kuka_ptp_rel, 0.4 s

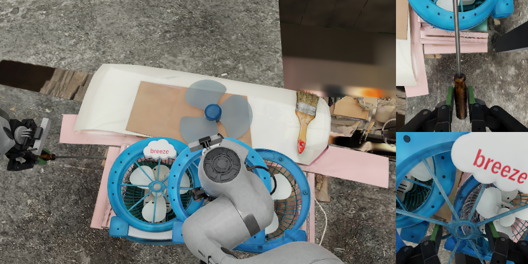R joints 15 -12 22 -150 -1 144 12, 367 -26 223, 14 -2 -99, 46 -89 8, 63. L joints 17 -15 12 -140 -14 117 128, 383 431 284, 0 -30 -95, -100 0 0, 19. Camera 78 -7 1261, 39 5 -92, 12 -99 0

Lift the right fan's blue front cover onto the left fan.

R: PTP_REL {A1 1.44, A2 7.39, A3 3.25, A4 7.82, A5 -3.89, A6 -1.80, A7 8.08}
R: GRIP(23.1)
L: GRIP(0.3)
